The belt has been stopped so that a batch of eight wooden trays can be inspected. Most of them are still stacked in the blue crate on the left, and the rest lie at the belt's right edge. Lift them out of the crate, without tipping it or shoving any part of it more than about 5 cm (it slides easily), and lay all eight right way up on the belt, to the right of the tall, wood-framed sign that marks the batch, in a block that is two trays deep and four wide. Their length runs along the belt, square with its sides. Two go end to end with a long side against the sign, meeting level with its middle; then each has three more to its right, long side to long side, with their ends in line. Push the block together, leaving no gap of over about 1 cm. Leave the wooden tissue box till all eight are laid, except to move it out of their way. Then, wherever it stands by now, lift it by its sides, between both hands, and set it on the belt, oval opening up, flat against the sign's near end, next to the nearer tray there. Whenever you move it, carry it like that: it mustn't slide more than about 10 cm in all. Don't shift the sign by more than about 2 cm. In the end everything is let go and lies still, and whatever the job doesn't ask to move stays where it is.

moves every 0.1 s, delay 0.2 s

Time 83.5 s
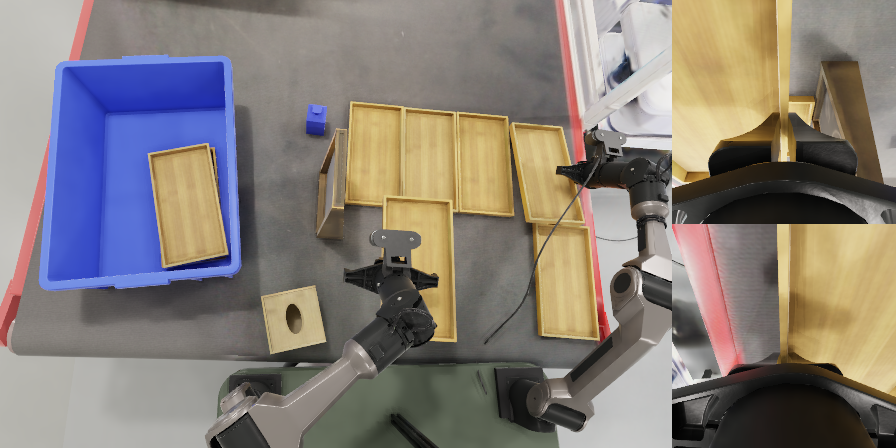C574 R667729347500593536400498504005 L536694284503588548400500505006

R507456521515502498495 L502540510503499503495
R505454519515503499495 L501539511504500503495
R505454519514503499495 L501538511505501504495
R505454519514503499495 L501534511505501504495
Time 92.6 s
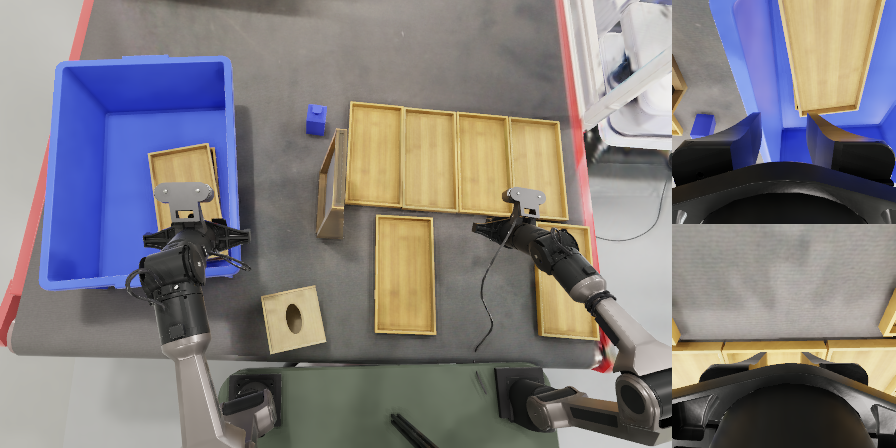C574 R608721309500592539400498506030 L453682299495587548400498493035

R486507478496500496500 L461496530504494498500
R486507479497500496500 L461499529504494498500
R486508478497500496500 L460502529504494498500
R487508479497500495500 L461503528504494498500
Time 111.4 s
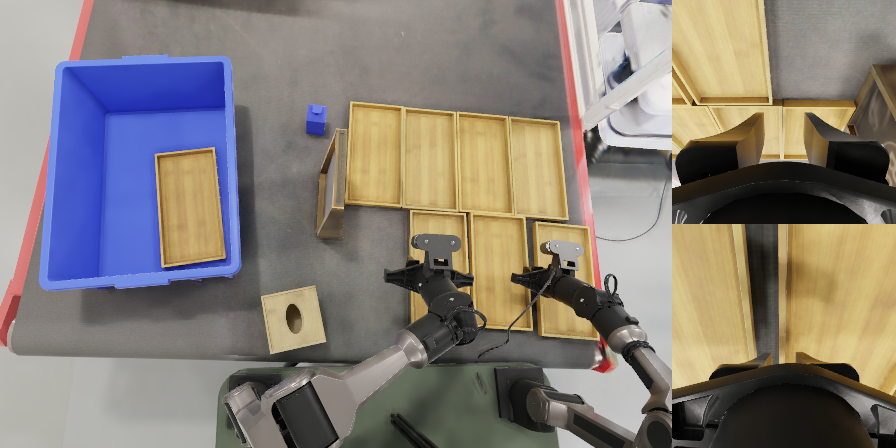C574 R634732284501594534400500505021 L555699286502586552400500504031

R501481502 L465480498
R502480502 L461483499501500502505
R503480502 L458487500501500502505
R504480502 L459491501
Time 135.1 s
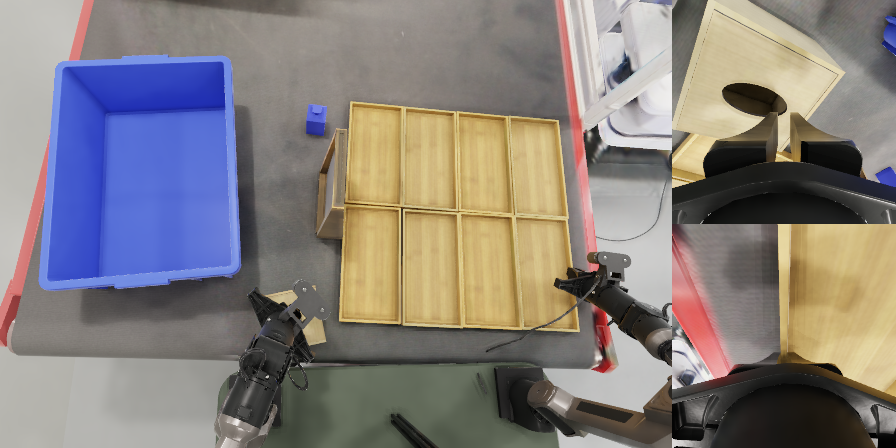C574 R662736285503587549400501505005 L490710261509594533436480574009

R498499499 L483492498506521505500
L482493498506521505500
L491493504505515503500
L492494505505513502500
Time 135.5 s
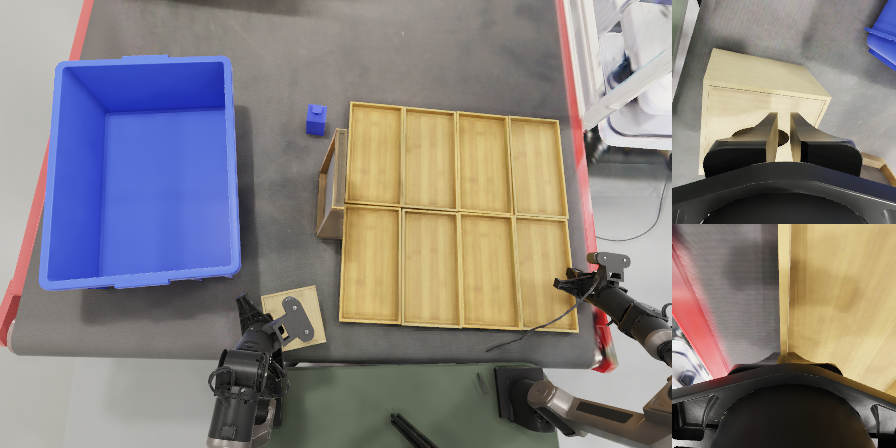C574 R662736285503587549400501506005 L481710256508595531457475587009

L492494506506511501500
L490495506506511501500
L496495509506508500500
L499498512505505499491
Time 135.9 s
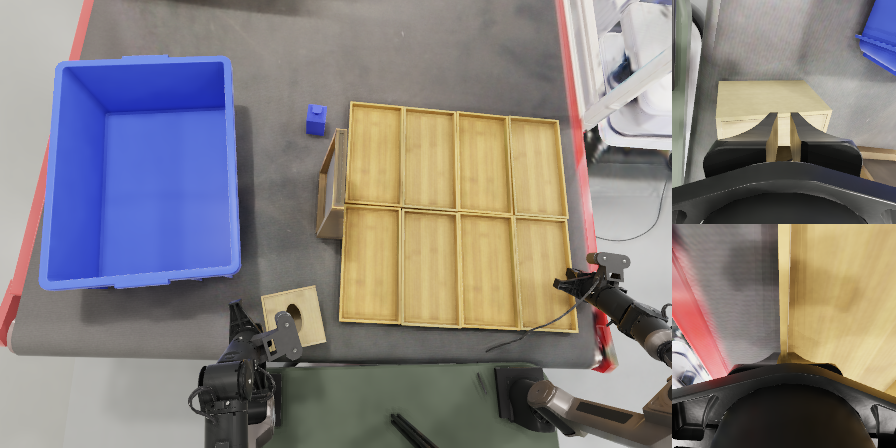C574 R662736284503587549400500506005 L476710252508594532472471592009

L501500513505503498491
L501501514505502498500
L501501515506501498500
L500500517507501498500
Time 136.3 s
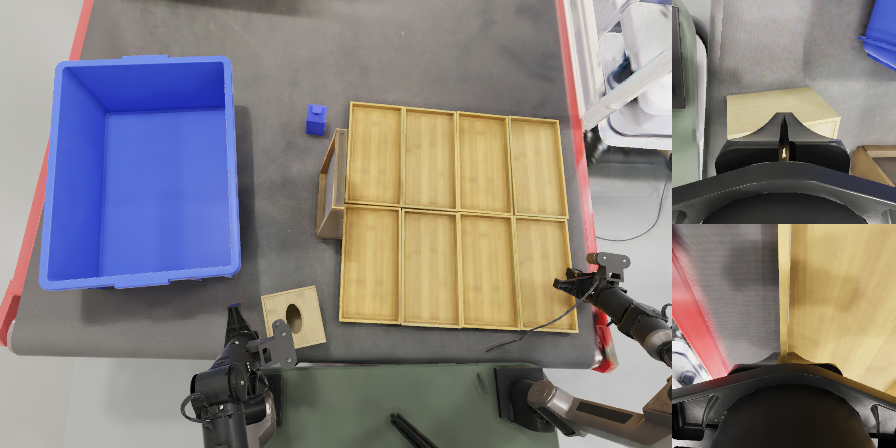C574 R662736284503587549400500506005 L474711250508595531479471594000

L499500518507501498500
L499499518507501498500
L500496518507500498500
L501494519507499498500
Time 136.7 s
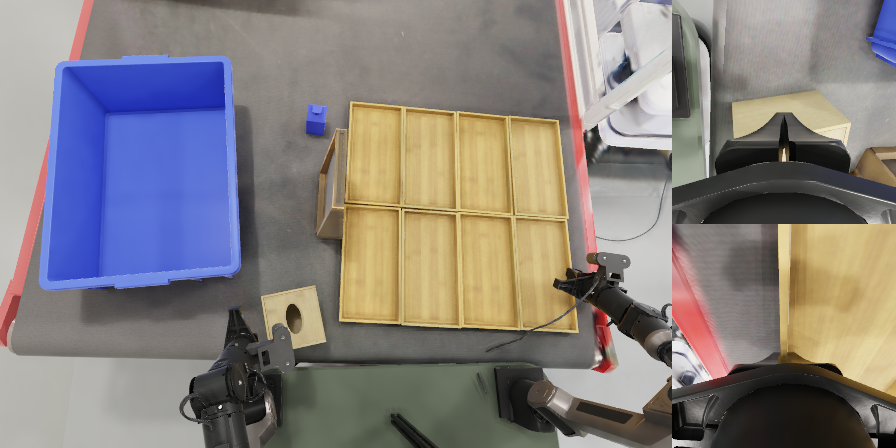C574 R662736284503587549400500506005 L474714249509595531483471594000

L501493519506498498500
L501492519506498498500
L501492518506497497500
L501493516505498498500
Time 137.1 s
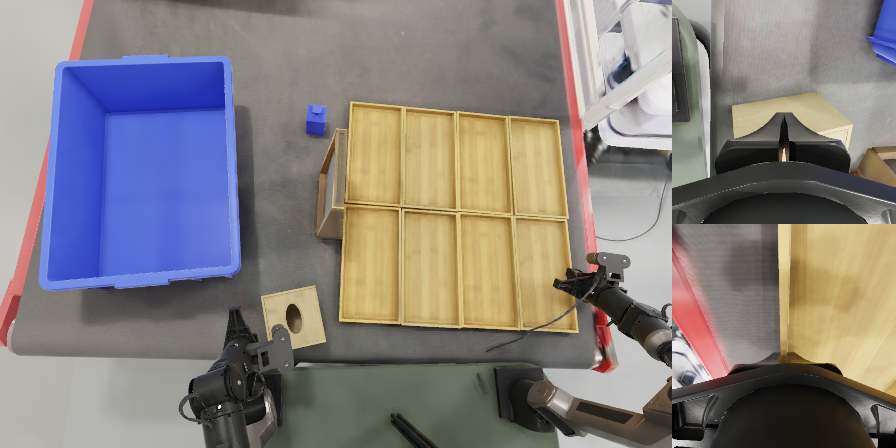C574 R662736284503587549400500506005 L474715250509594532484470594000

L501495512504498499500
L500496507
L500498503
hold
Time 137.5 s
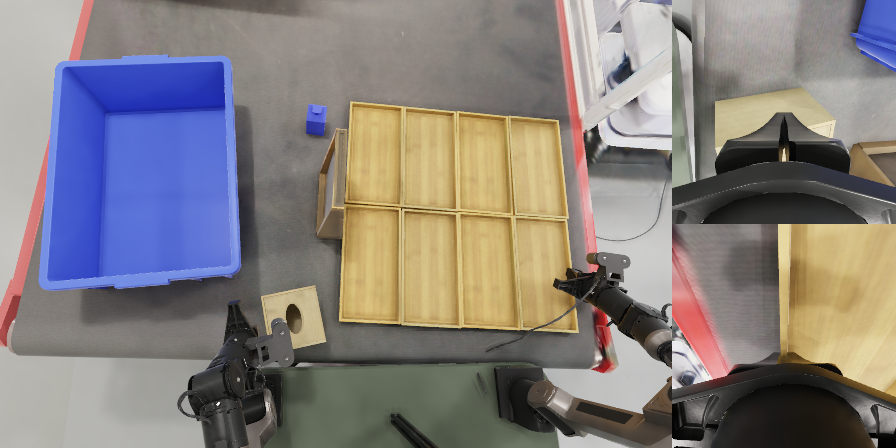C574 R662736284503587549400500506005 L474713253510593536481466592000

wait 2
R500502501
R500503501
R500503500500500501517
R500503500500500501517
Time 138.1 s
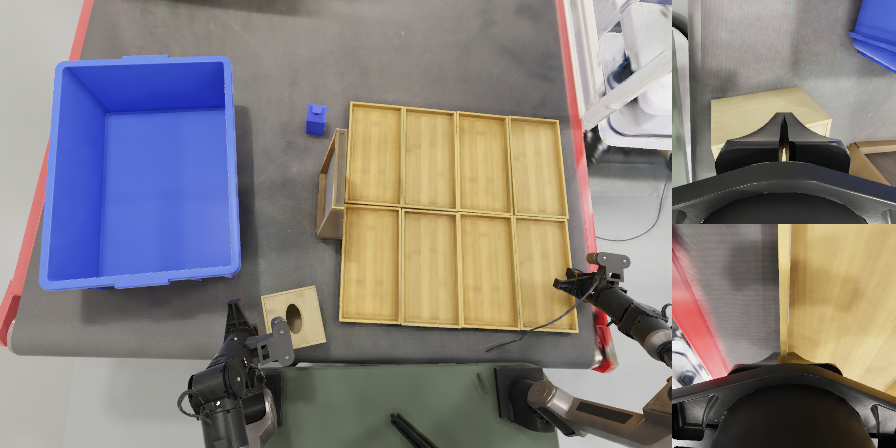C574 R662736285503587549400501506005 L474713254510593536481466592000

R501504499499500501511
R504504498
R505504498
R504504499
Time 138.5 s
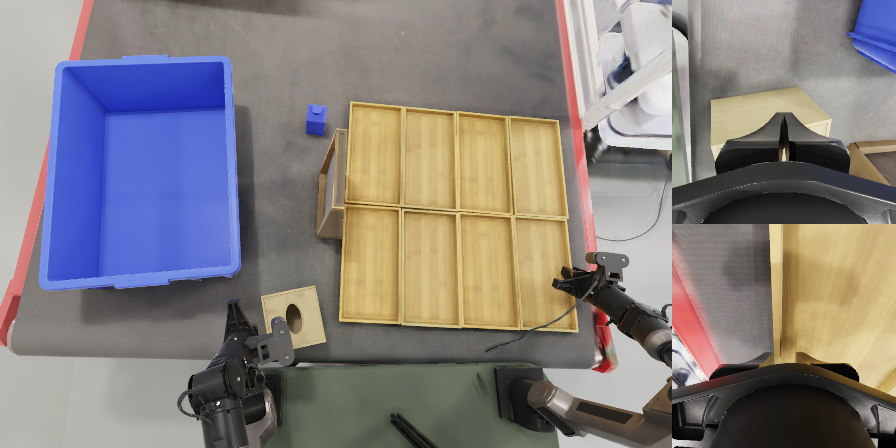C574 R660736285501587550400499504021 L474713254510593536481466592000

R504489499
R504473499
R494457497500498499500
R484447496501495499500
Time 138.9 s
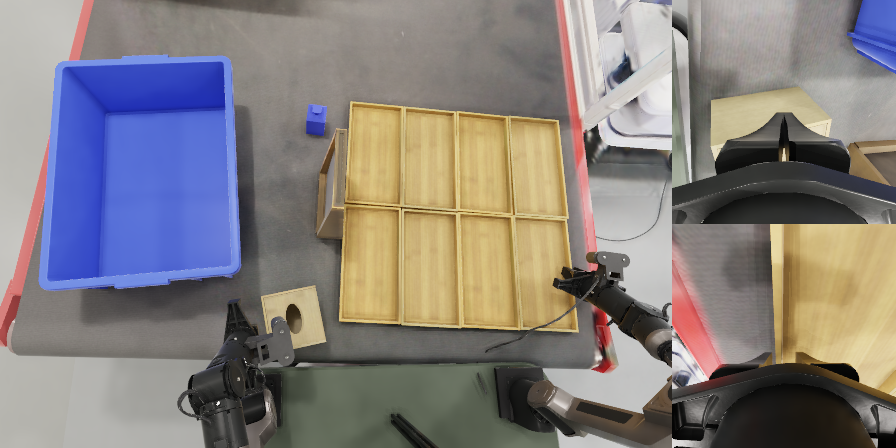C574 R661734285501587549400499505021 L474713254510593536481466592000

R471460493502491500500
R464475492502488500500
R462486493502487499500
R459492492502486499506
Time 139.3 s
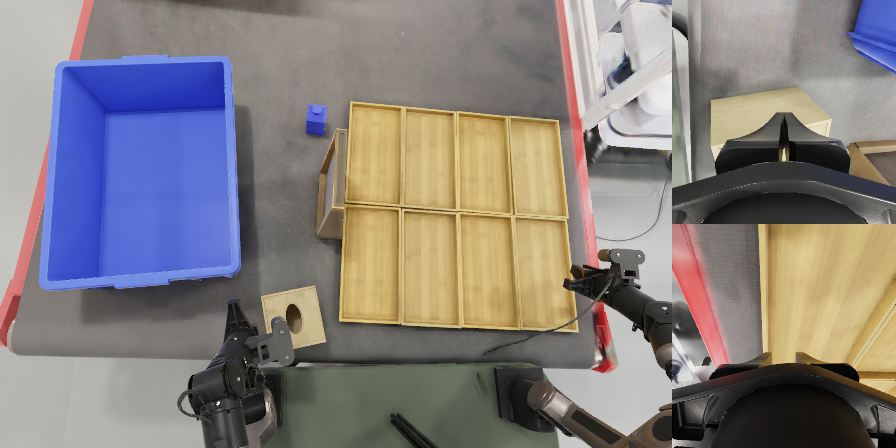C574 R655720284497587550400498496021 L474713254510593536481466592000

R459494492503486499506
R460495492503486500500
R459496492503486500500
R458496493503487501500
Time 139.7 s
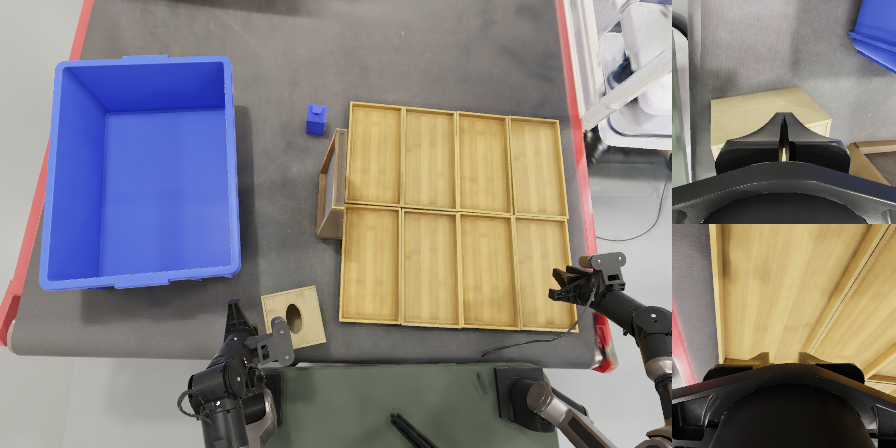C574 R641717282489586550402499479026 L474713254510593536481466592000

R458496494503487501500
R458496494503487502506
R458496494502487502506
R459497494502488502500
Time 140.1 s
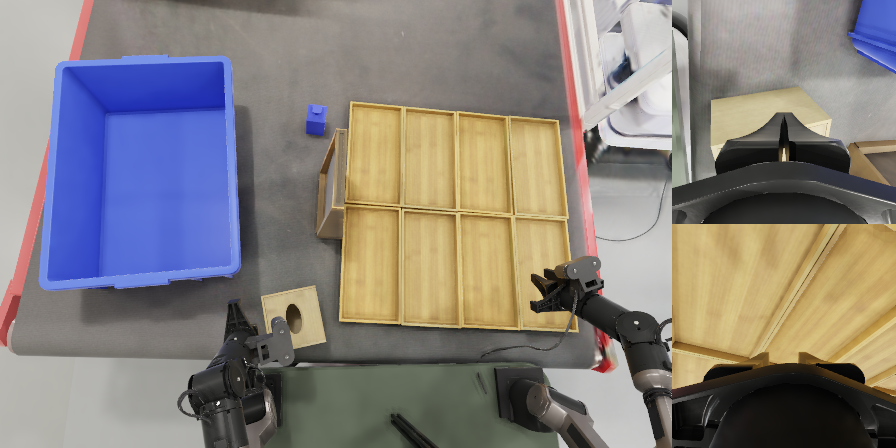C574 R627715279479584550408500461028 L474713254510593536481466592000

R459497494502488502500
R459497493502488503500
R459497494502489503500
R459497495502489503505
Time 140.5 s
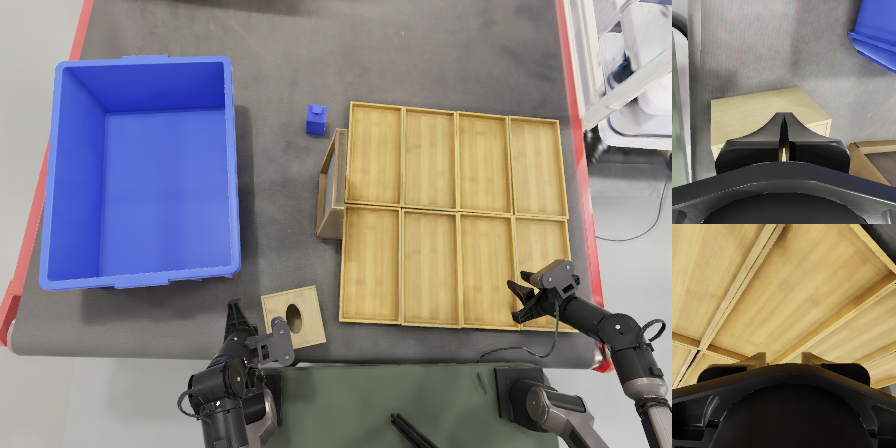C574 R612713277469583546417500444032 L474713254510593536481466592000

R459497496502489503505
R461496498502490503500
R460495499503490503500
R459494501503490503500
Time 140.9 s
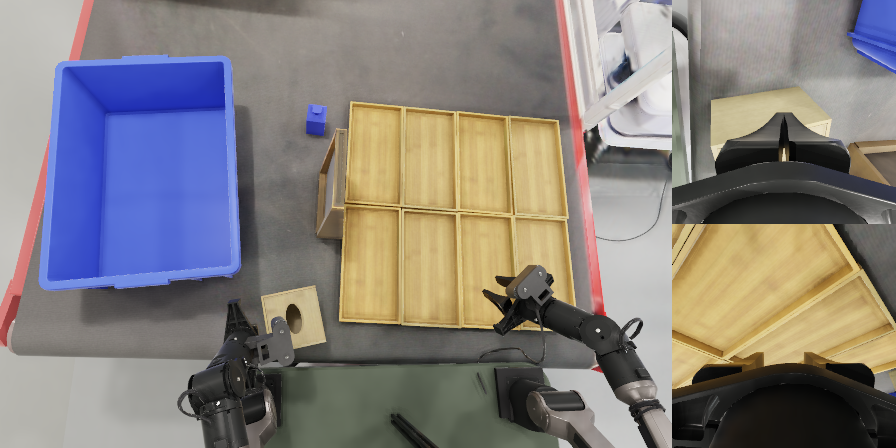C574 R598712273460582540429499430036 L474713254510593536481466592000

R460495502502491503500
R459495503502491503506
R458495502502490503506
R459495502502490503500
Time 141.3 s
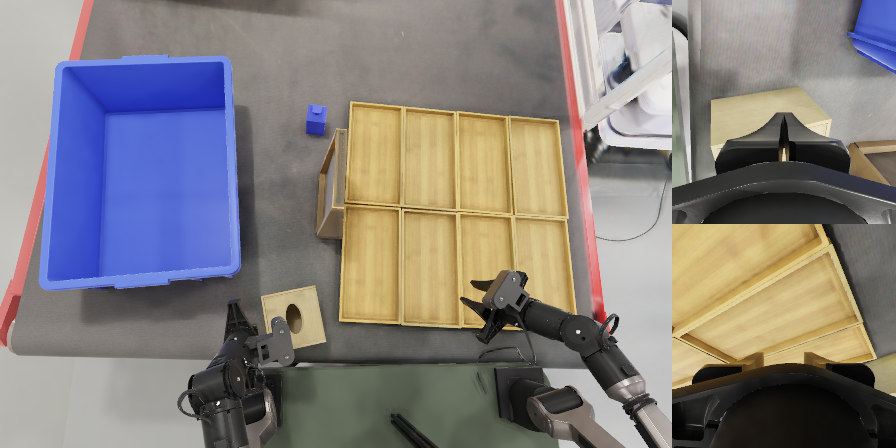C574 R584711270452581533442499418038 L474713254510593536481466592000

R458494502502490503500
R457494502503489503500
R457494502503489504500
R457494502503489504505
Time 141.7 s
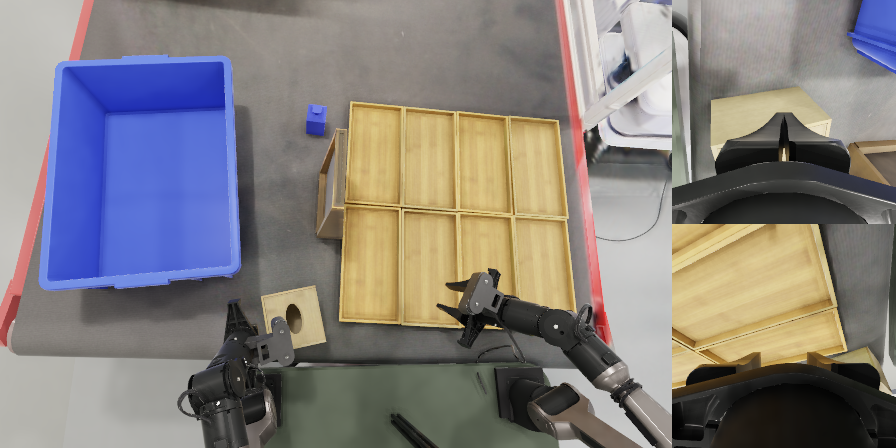C574 R570709268445580525457498410042 L474713254510593536481466592000

R456494501503489504505
R456494501503489504500
R456494500502489504500
R455493499502488504500
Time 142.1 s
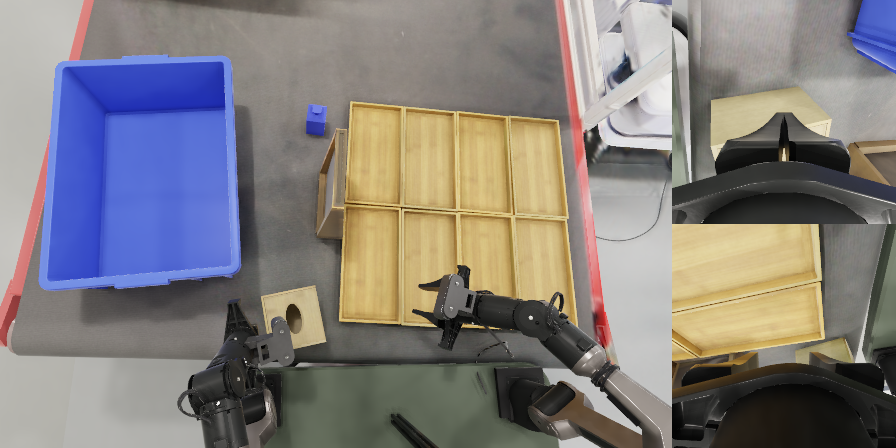C574 R556708266439578516473498404046 L474713254510593537481466592000

R455492497501488504500
R455492495501488504506
R455491494500487504506
R455490494500487504500
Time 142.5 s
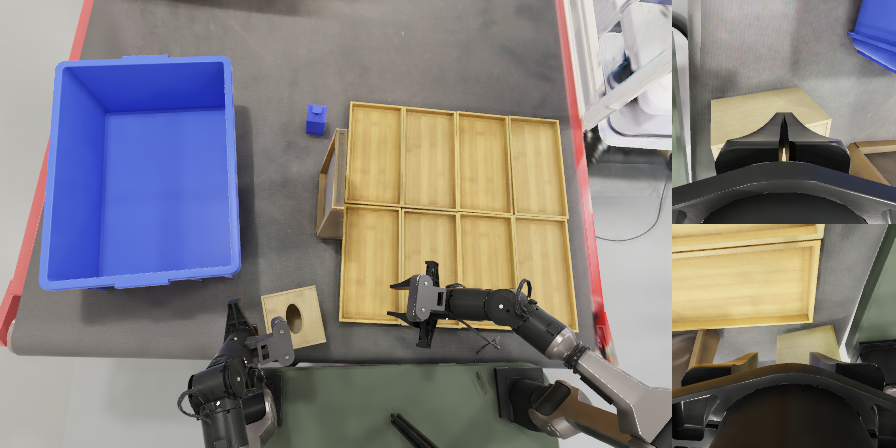C574 R542708266436577507488499401048 L474713254510593537481466592000

R457490494500487505500
R461491494500489505500
R466491494501491504500
R471490495500493504500
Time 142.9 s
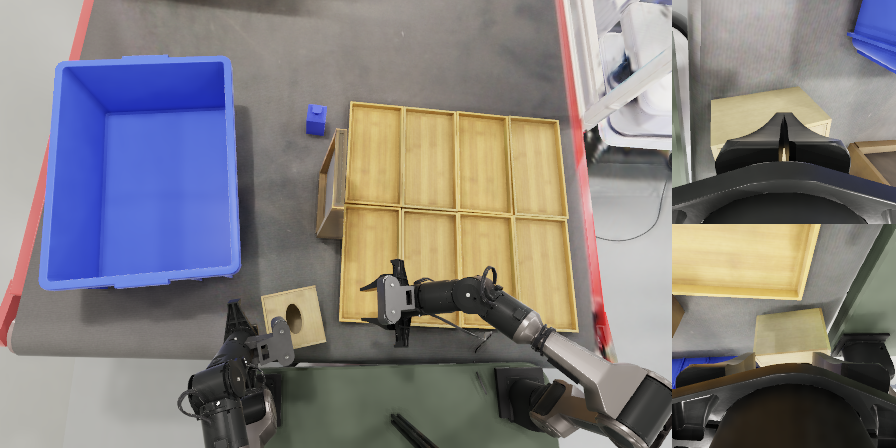C574 R528707264435576495505498400052 L474713254510593537481466592000

R478489497500495504500
R484492498500497504500
R487495499501498504500
R489496499501498504500
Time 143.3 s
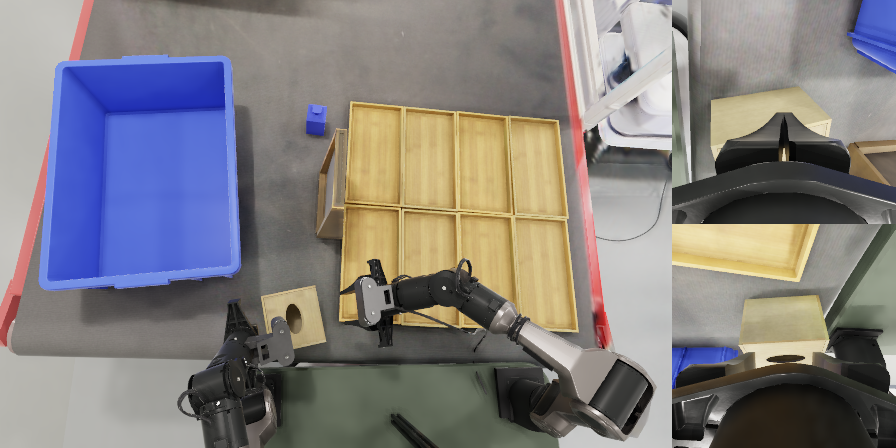C574 R520708262435575488515497401052 L474713254510593537481466592000

R489494499501499505500
R489493499500499505500
R488492499500500505500
R488492500500500505500
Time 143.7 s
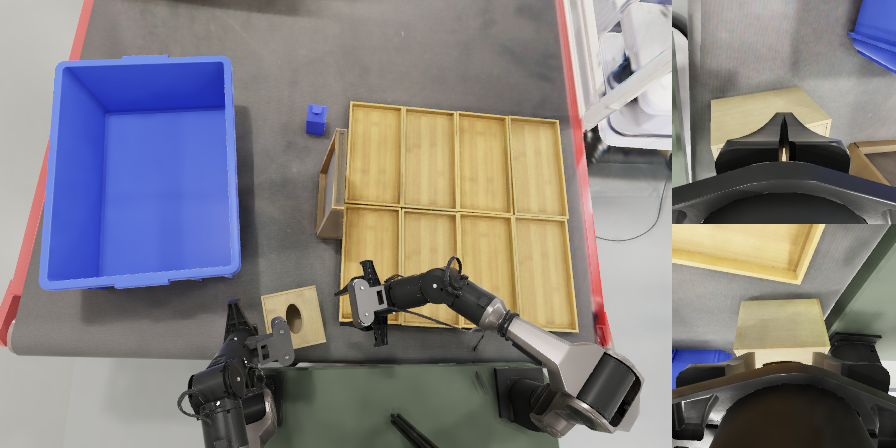C574 R518711262436575486519498402052 L474713254510593537481466592000

R490490499500500505500
R493487500501501505500
R494485500501502505500
R495485500501502505500
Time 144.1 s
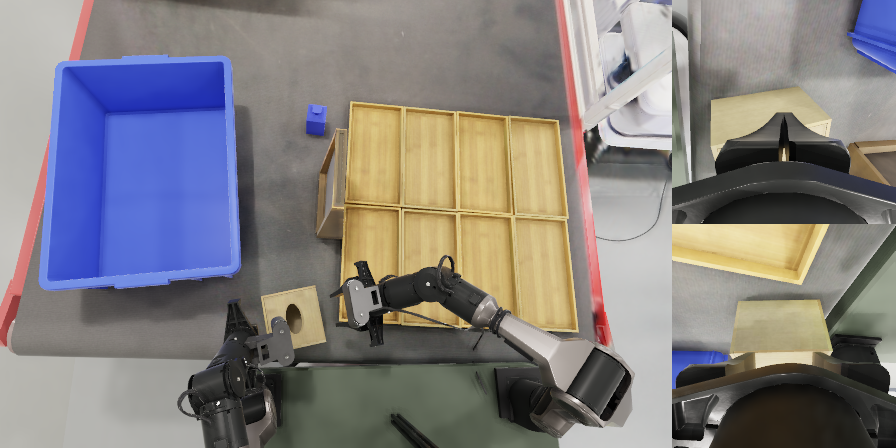C574 R516714262436575484521497402052 L474713254510593537481466592000

R495485501500502505500
R495485502500502505500
R496486502501502504500
R498488502501502503500
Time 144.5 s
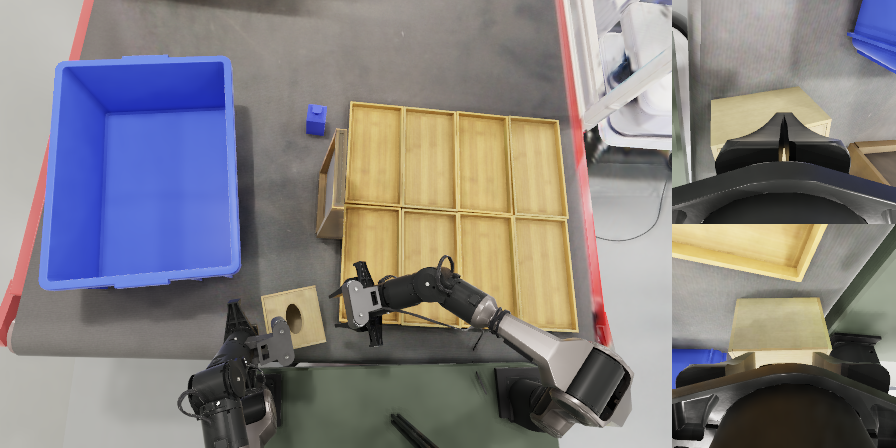C574 R515713261435574484521497402052 L474713254510593537481466592000

R499491502
R499496501
hold
hold
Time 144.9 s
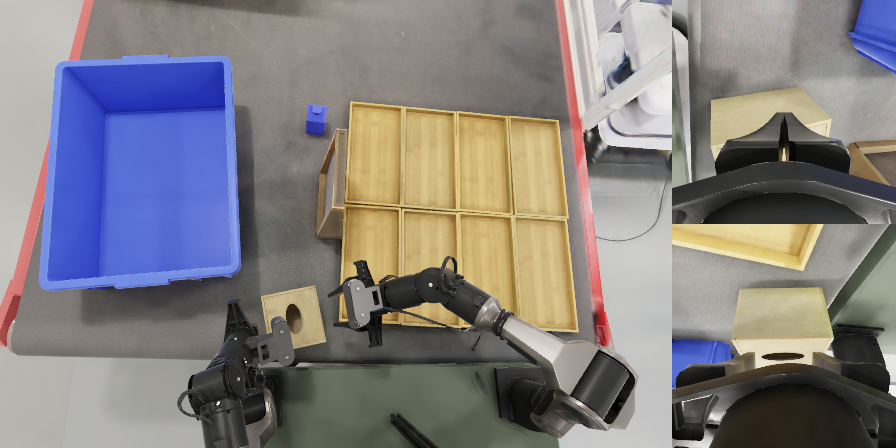C574 R514710262433572486519498402052 L474713254510593537481466592000

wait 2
R500509500 L500507500
R500518499 L500515500
R500532499 L500525500
R501543498 L501531499499502499500
R501536498 L501523499
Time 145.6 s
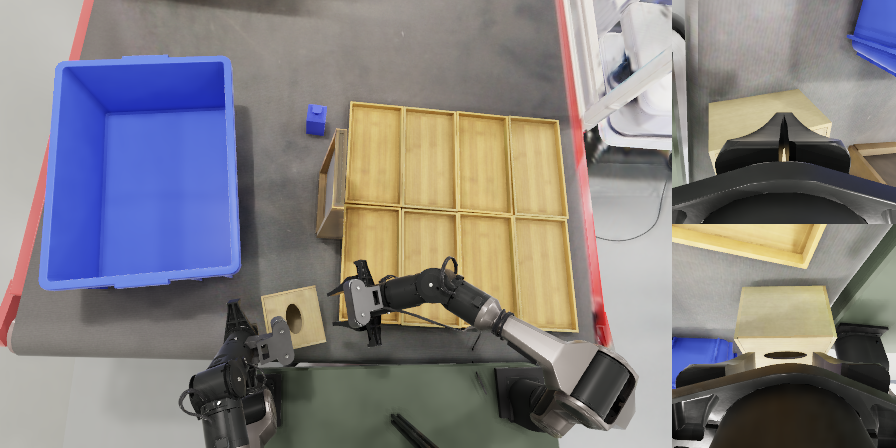C574 R514711262431571487518500402052 L474715254509592538480465591000

R502532497 L501520499
R502530496 L501520499
R502525495 L501517498
R501519492498497498500 L503512498
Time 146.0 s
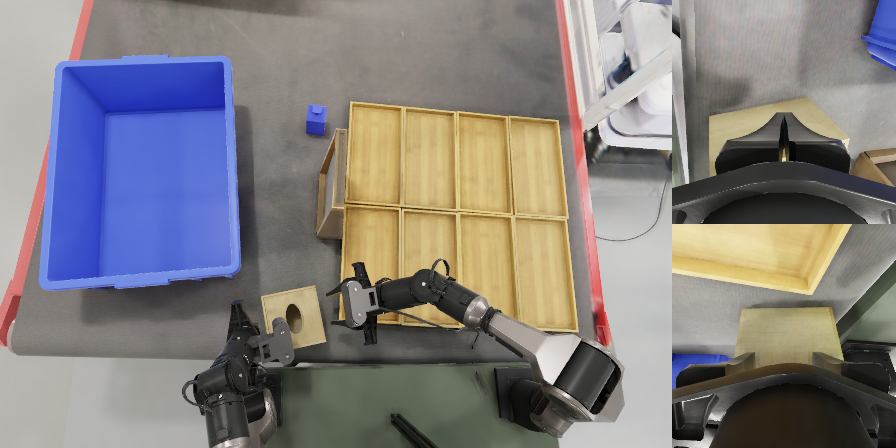C574 R514721263431571488517500401052 L474722254510592538482464592000

R499512490498497498500 L505508498
R497509488498496498500 L507507499
R495507489498496498500 L508506499
R494505489498496499500 L508505499
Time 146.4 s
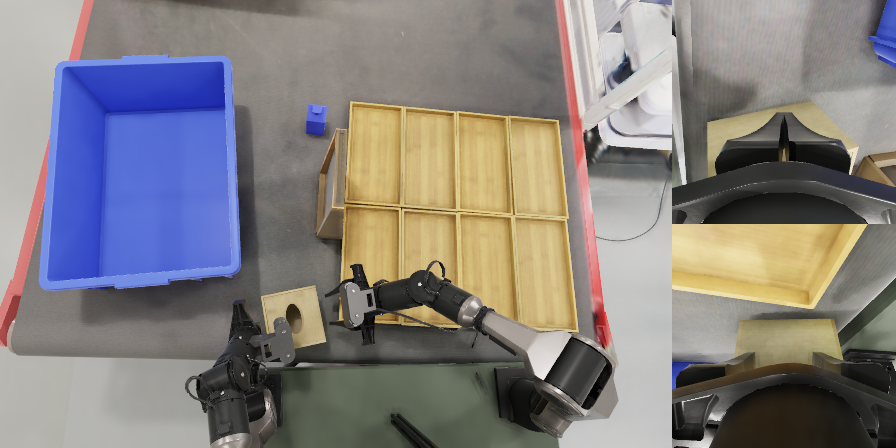C574 R513724262431572488517500401052 L475725255510592538482464591000

R493503489498496500500 L507505498
R494502489498496500500 L506504498
R494501489498497500500 L505504498498499499500
R494500489497497500500 L504504498498499498500
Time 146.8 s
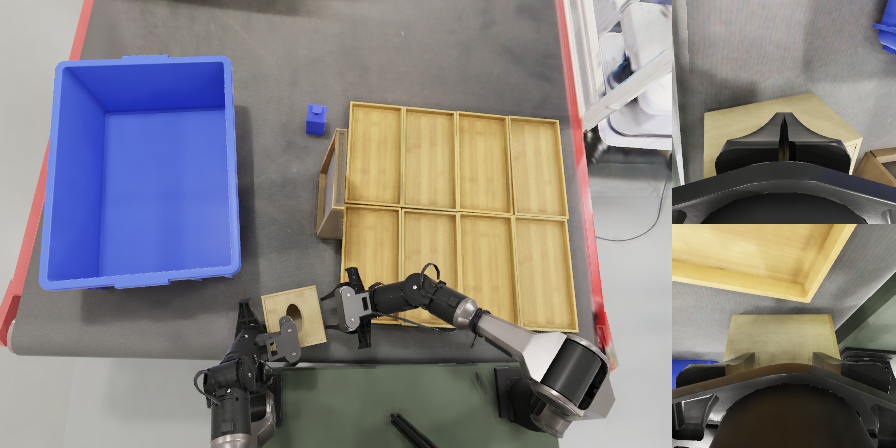C574 R511724261431571487519500402052 L477725255511592538482464592000

R495500491497497500500 L504504497498500498500
R493498490497497501500 L505504497498500497500
R491496488497496502500 L507504497498500497500
R492496487497496501500 L507504497498500497500
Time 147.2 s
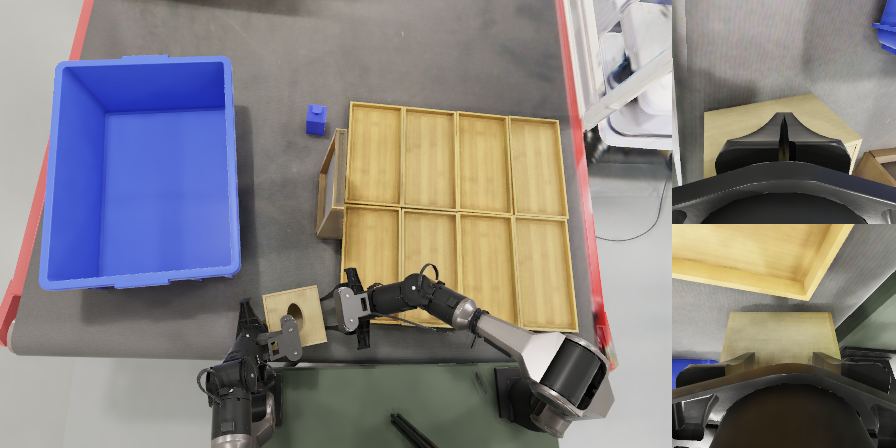C574 R511724260431572487519500402052 L478725256511592539481464591000

R492497487497497501500 L507504496498500497500
R492497487497497501500 L507504496497500497500
R492497487497497502500 L507504496497500497500
R492497487497496502500 L507504496498500497500
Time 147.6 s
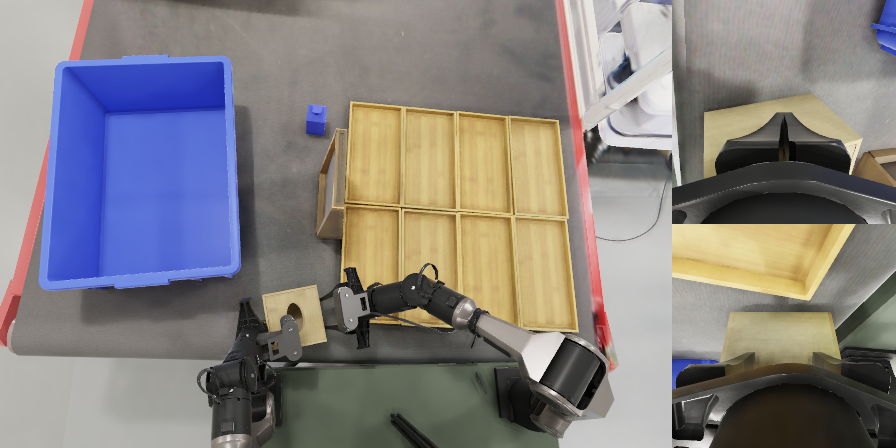C574 R511724261431572487519501402052 L477725256510592539481464591000

R492497487497496501500 L507504496498500496500
R493497487497497501500 L507504496497500496500
R493497487497497501500 L507504496497501497500
R493497487497497501500 L507504496497501497500
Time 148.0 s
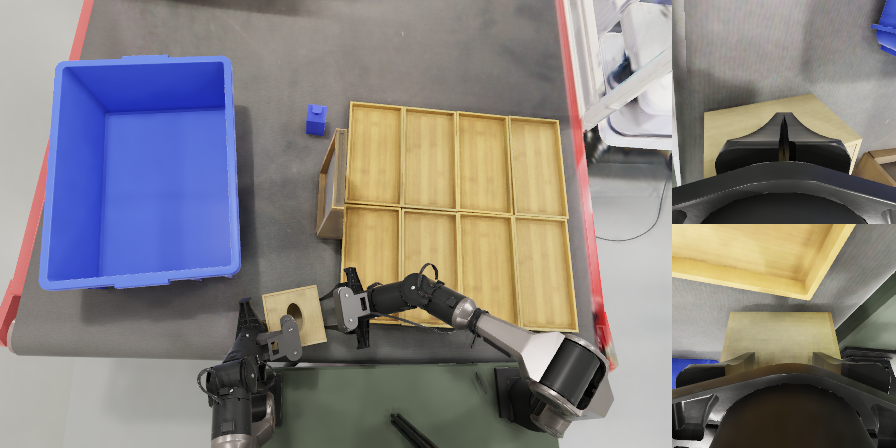C574 R511724261431572487519501402052 L477725256510592539481463591000

R493497487497497501500 L507504496497500497500
R491488488497497502500 L509495498498500496500
R489480489498497502500 L510487499499500496500
R490470490498498502500 L511476500499501496500
R490460491498499503500 L512469500499501495500
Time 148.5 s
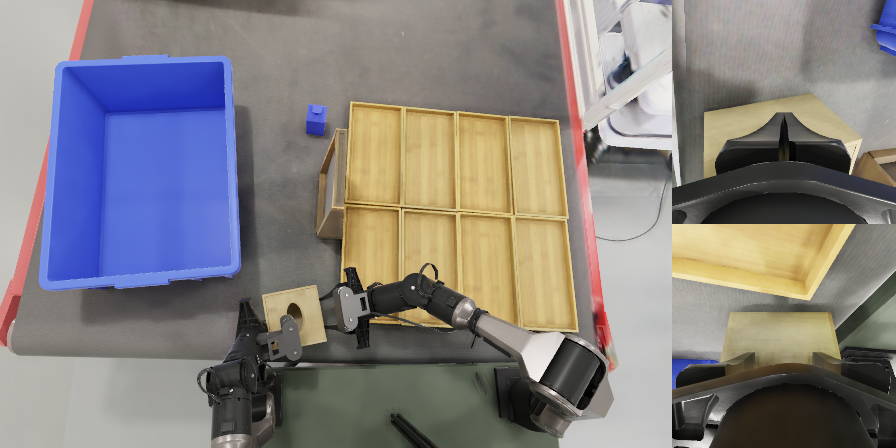C574 R511724261432572487519500402052 L477724256510592539481464591000

R494456501498502503500 L516467511496504495500
R497456512498504504500 L520468522495506494500
R500467521498506504500 L524477533493508494500
R501476525499507504500 L526488537492509493500
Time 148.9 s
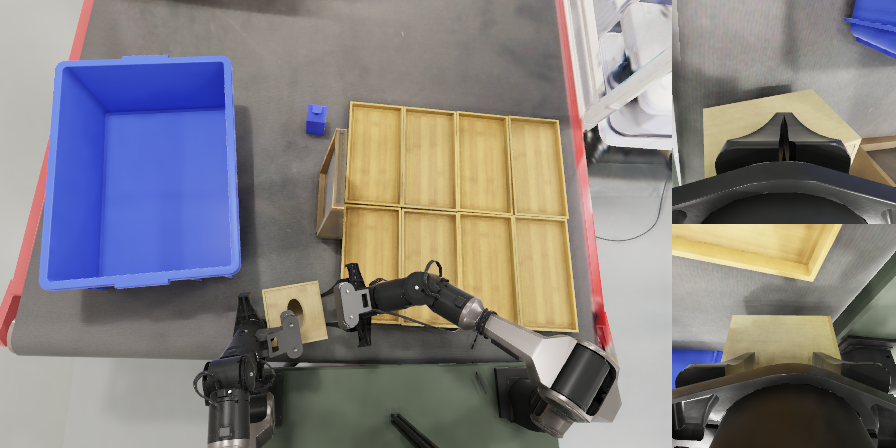C574 R511717263432573489517500401052 L478715259510592538484464592000

R501483524499507503500 L526495534492508493500
R500484525500507503500 L526496533492509494500
R500485527500508504500 L528496534492510494500
R499487526500507504500 L528494532493511494500
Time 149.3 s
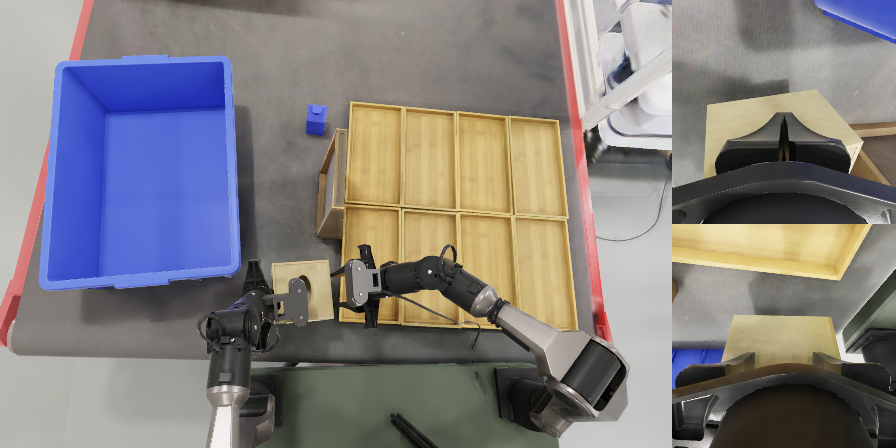C574 R515713273431573495508500400052 L482711272514595529491472596000

R499496524500507503500 L528501530493510494500
R497503521500506503500 L527506525493510495500
R495506515500504503500 L525506518495508495500
R492509506499501503500 L522508507497506495500
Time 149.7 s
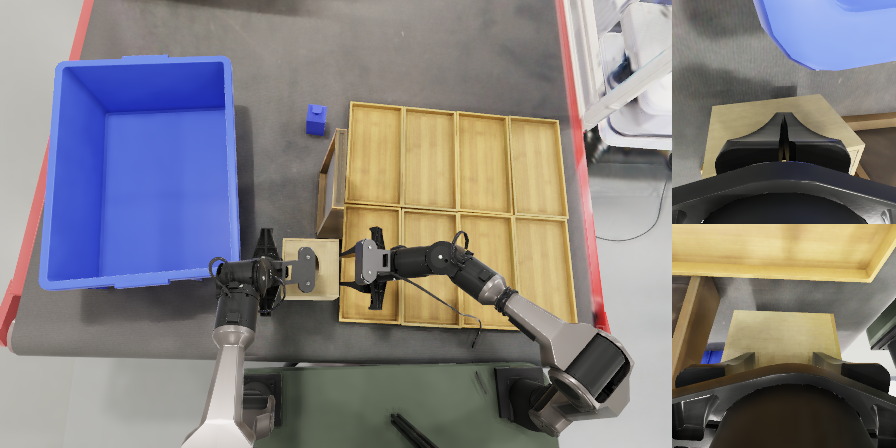C574 R519712283431572501498500400052 L486713285517596521499479598000

R490510499500499503500 L519509500498504495500
R490511496500499503500 L519510497499503495500
R490509495 L519509494499503495500
R490507493499498502500 L518507492499502495500
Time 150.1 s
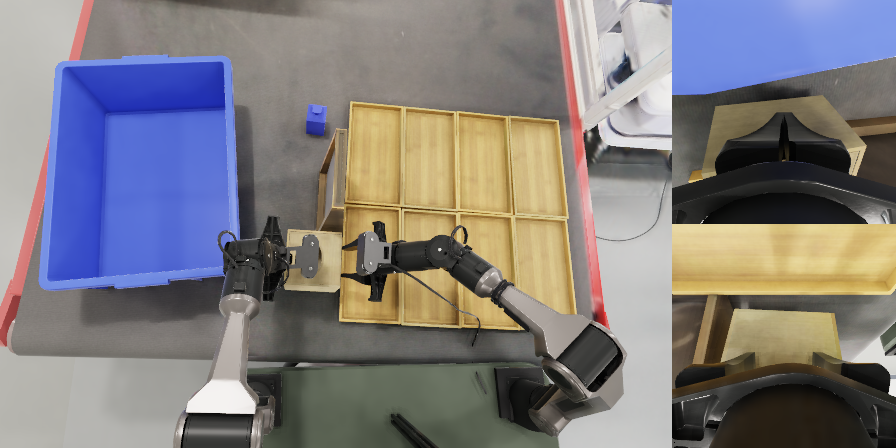C574 R520717287430572504495500400052 L487718290517597516504483598000

R489505492499498502500 L518504492499502495500
R489504491499497502500 L518503491498502496500
R490504491498497502500 L517503491498503496500
R490504490498497502500 L517503490498502496500
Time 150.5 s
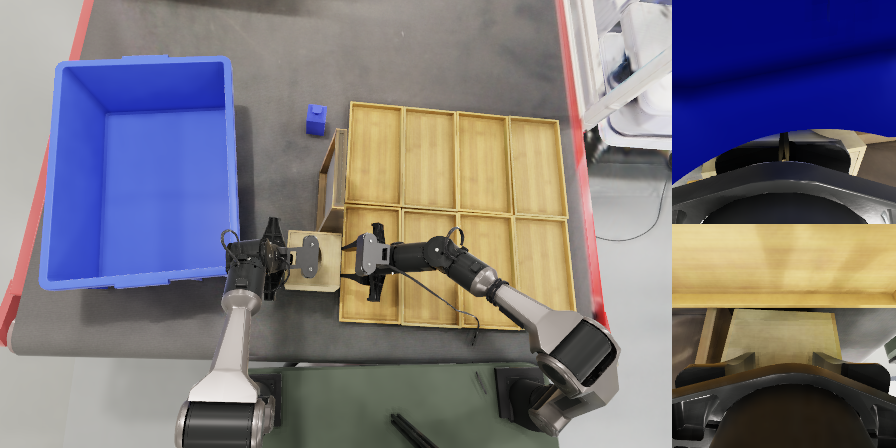C574 R521721287430572504495500400052 L487722290517597516504483598000

R490502490499497502500 L517501490499502496500
R490499490499497503500 L517498490499502495500
R490497490499498503500 L517496491499503495500
R489497490498498502500 L517495491498503495500
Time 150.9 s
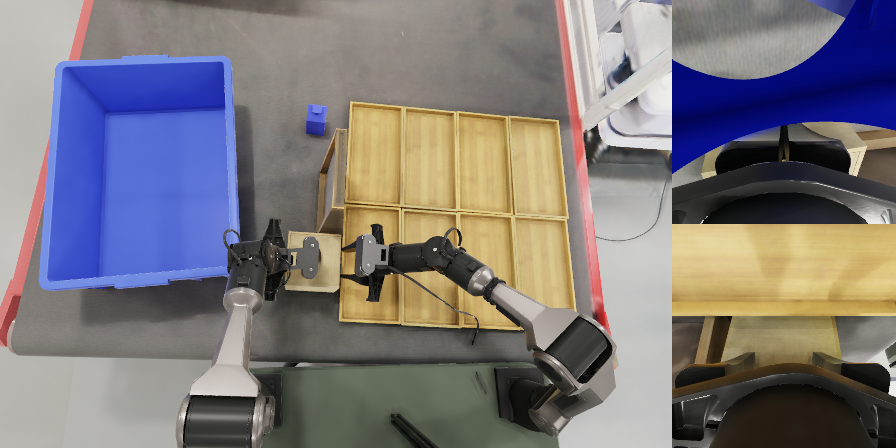C574 R521723287431572504495500400052 L487724290517597516504483598000

R489497489498497502500 L517495491498502496500
R489496489498497502500 L517495490498502496500
R489496489498497502500 L516495490498502495500
R489496489498497502500 L517495490498502495500
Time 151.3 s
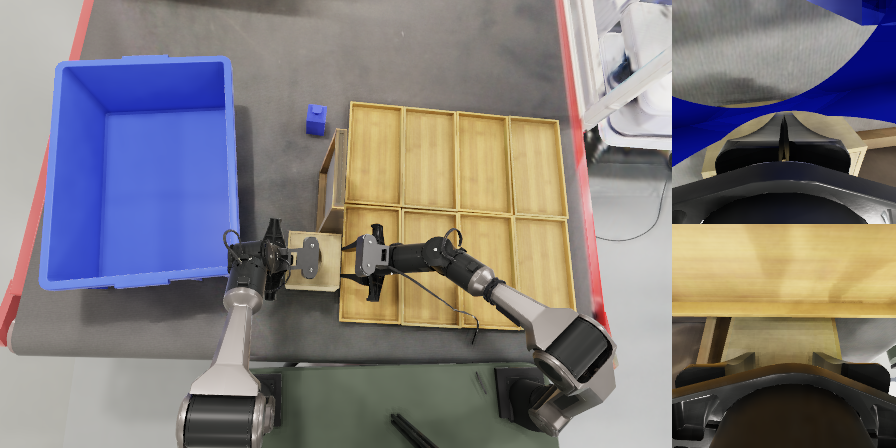C574 R521723288430571504495501400052 L487724290517597517504482598000

R489496489498497502500 L517495491498502496500
R490496491498497502500 L517494492498502496500
R491495493498497502500 L518493494499502495500
R492495495498497502500 L520492496499501495500
R492494497498497502500 L520491498499501496500
R492494497498497502500 L521491499499502496500
R492493496498497502500 L520490499499502496500
R491493494497497503500 L519490496499502496500
R490493492497497503500 L518491494499502496500
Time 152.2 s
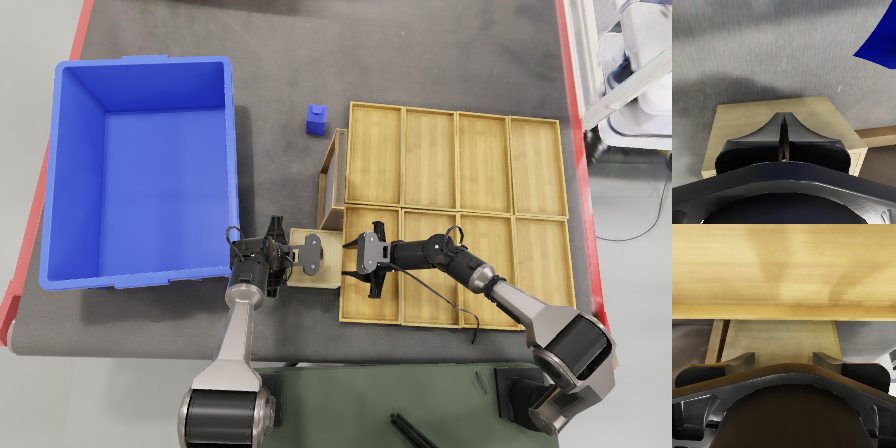C574 R522724289431572505495501400052 L488725292518597517504482598000

R489495490497497503500 L517493491498502496500
R488497489497497502500 L517495490498502496500
R490499488497496502500 L515496490498502496500
R491501488497497502500 L514497490498502496500
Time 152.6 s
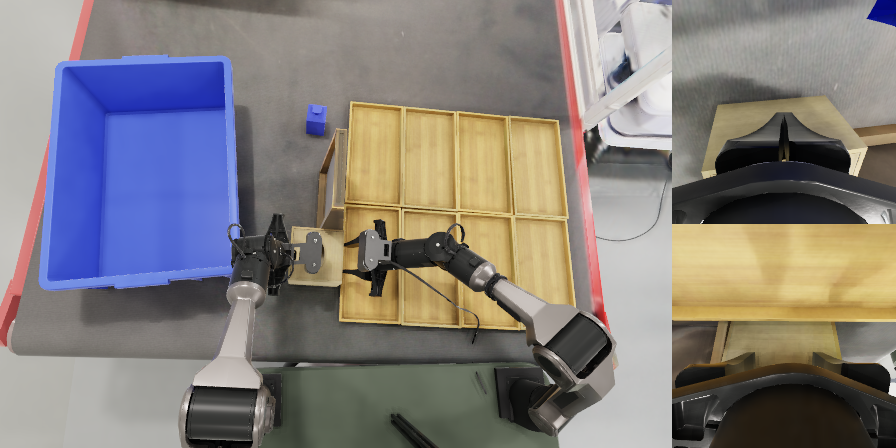C574 R522724290431572505495501400052 L489725293518597517504482598000

R494503490498497501500 L510497490499502497500
R498505492497498501500 L506497491499501498500
R501506494497498500500 L502497491499501499500
R505508496497499499500 L498497491
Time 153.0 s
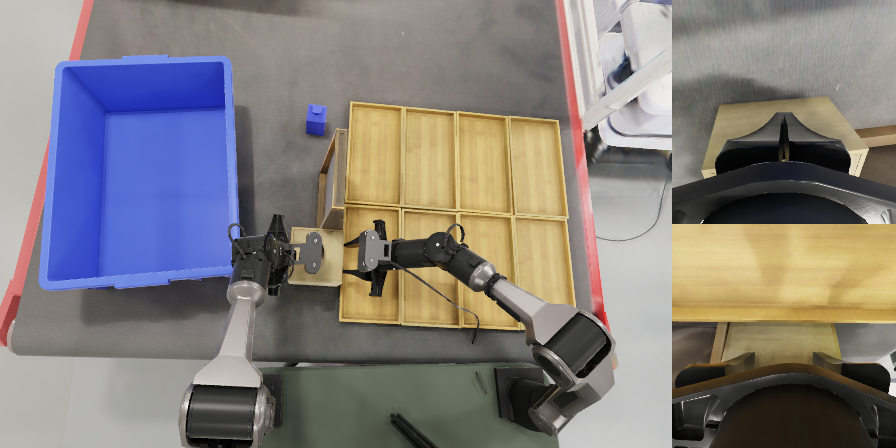C574 R522724290430572504495501400052 L489725293518597517504482598000

R507509496497499498500 L496498492
R509509495497499498500 L494498492
R511509496498499499500 L492499493
R512508497 L492499493499501500500
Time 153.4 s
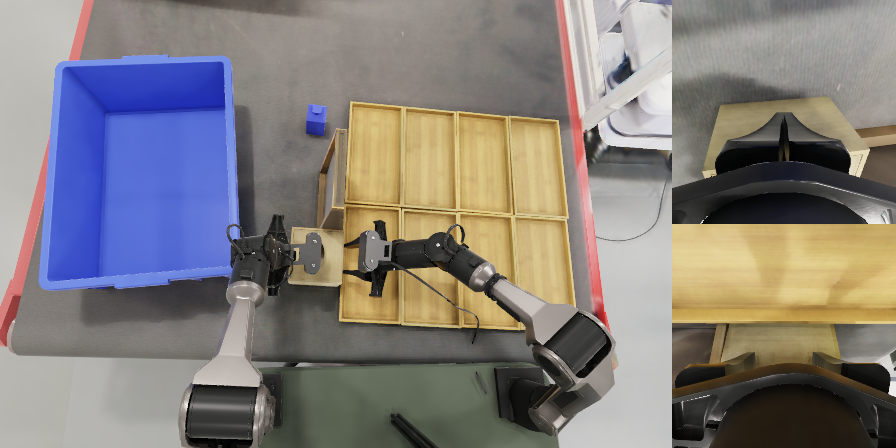C574 R523725290430572504495501400052 L489725292518597516504483598000

R510505497 L493499494
R508502497 L494499494
R508489495 L495489493
R509476493 L497478492
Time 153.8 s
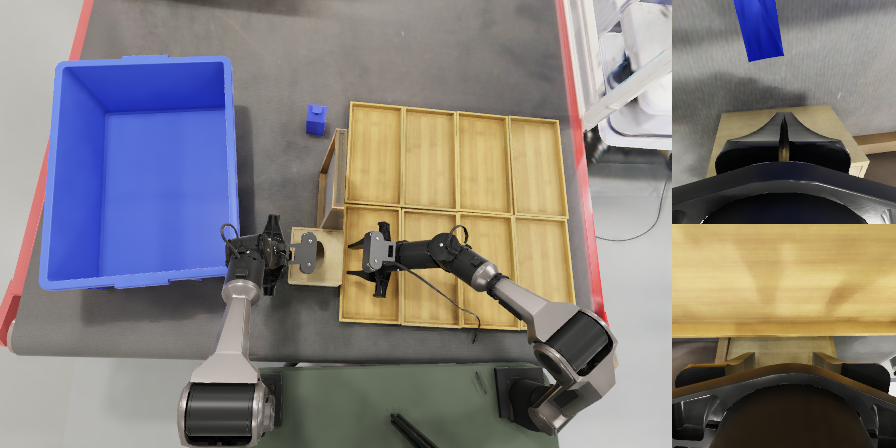C574 R525727290431572504494500400052 L487726292518597516504483599000

R516465485 L498466487501501500500
R523461477498497499500 L498455482503501500500
R530469470497497499500 L497457474506501500500
R533480467497498498500 L497463468508501500500
